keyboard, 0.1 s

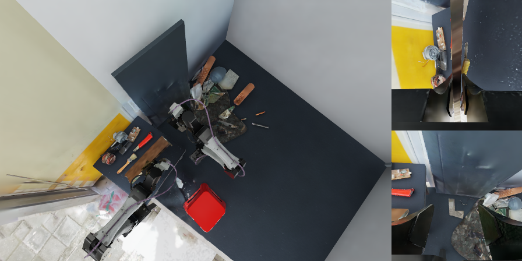R -112 908 347, -67 36 65, 65 -15 75, 84. L -273 1001 76, -11 62 78, 60 66 -45, 14. Camera 1524, 0 96 26, 100 0 0

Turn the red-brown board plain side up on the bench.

R> d6 w10 k2 L> d5 f13 s3 i2 j3 x14
